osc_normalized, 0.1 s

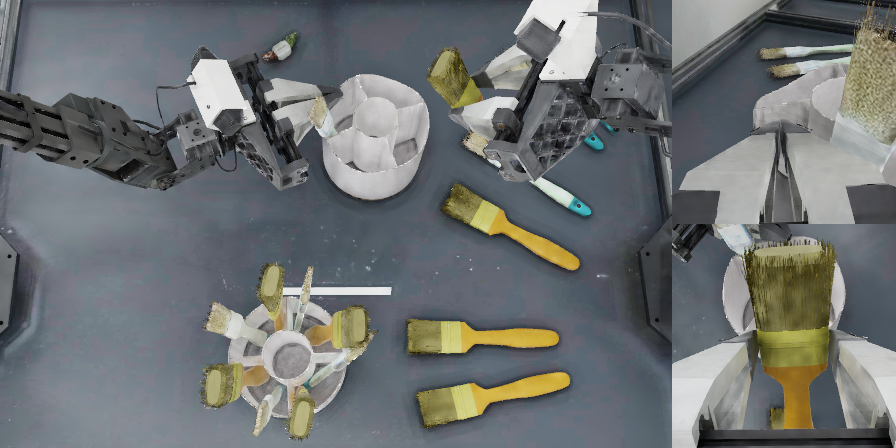R 151 -136 224, 34 66 -67, 87 -49 -5, 37. L 204 3 110, 41 -90 -12, -91 -42 1, 0. Camera -148 -4 822, 28 0 -96, -1 -100 0

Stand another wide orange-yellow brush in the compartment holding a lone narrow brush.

[0.067, 0.048, 0.058, 0.112, -0.036, -0.029, 1.00, 0.000, 0.000, 0.000, 0.000, 0.000, 0.000, 1.00]
